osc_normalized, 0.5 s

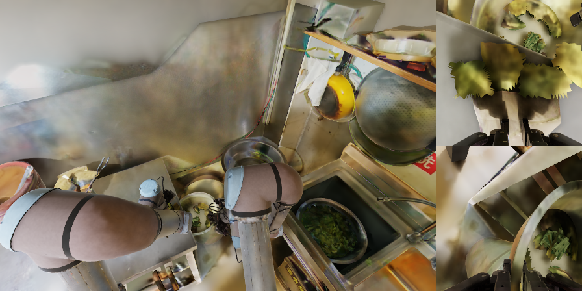R 443 84 -103, 17 41 -90, 35 83 44, 14. L 392 318 18, 0 0 -100, -65 -76 0, 18. Camera -50 37 1018, 70 2 -72, 2 -100 -1

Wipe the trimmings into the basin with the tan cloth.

[0.000, 0.000, 0.000, 0.000, 0.000, 0.000, 1.00, 0.134, -0.128, -0.001, 0.001, 0.012, -0.113, 0.60]
